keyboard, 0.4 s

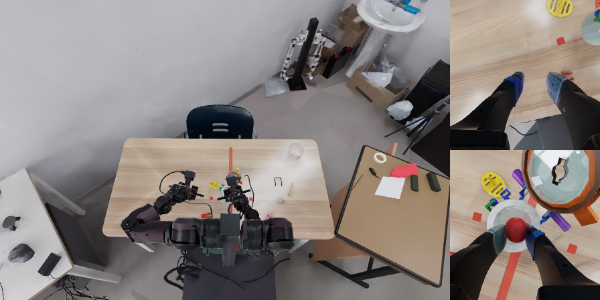R 29 1214 488, -20 77 60, 96 2 30, 19. L -163 1151 461, 12 91 40, 96 0 -29, 25. Camera 1337, 0 86 51, 100 0 0

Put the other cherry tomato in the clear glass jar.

R> a5 f10 w1 q1 x2 L> f1 x1
